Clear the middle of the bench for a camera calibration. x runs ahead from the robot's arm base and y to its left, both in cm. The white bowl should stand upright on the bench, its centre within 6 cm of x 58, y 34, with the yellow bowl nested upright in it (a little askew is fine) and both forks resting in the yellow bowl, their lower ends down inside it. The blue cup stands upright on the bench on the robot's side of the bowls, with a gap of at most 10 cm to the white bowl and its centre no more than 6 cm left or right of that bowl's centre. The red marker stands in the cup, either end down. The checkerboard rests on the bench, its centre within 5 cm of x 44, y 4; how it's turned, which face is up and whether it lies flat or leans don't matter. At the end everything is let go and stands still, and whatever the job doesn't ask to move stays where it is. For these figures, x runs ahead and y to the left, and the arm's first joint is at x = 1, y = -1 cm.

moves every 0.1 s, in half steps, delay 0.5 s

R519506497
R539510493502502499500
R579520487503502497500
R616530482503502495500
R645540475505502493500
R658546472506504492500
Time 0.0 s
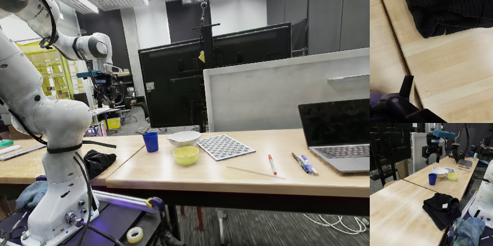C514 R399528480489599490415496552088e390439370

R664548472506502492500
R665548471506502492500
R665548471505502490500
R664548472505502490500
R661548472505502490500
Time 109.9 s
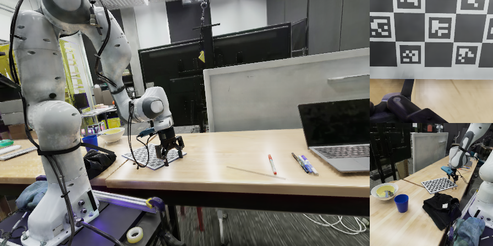C514 R478595448512599491569498572086e419441405

R508500493
R506500495
R505500496
R505500496
R498500501
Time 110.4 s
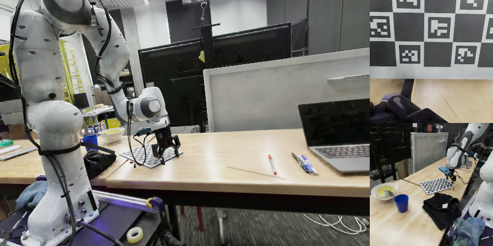C514 R475595451512599491569498572086e418440405

R492500507498500501500
R488500513
R482500519497500503500
R477500522
R474500525
R471500525
R470502523497504503500
R470502523495504504500
R470502523495504504500
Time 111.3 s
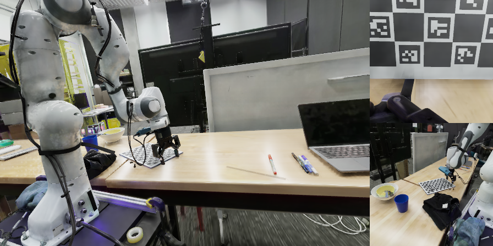C514 R474595452512599491569498572086e418440405

R470502523
R470502523
R470502523
R468502525
R468502525
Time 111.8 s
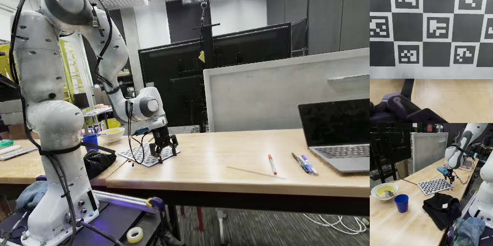C514 R471595455512599491569498572086e417440406

R468502525
R468502525
R468502525
R468504525
R467504523
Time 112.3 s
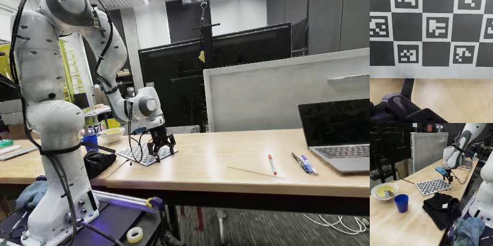C514 R468594458512599491569498572086e416440407

R472504519
R473504518
R475504517
R475504517
R473506518
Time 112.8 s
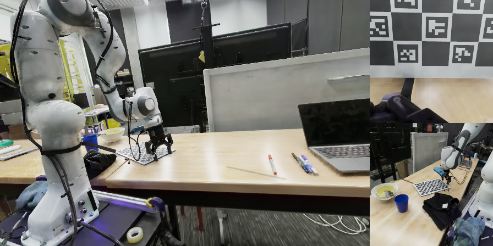C514 R464594462512599491569498572086e415440408

R472506519
R473506518
R478506514
R481506511
R484506509498504504500
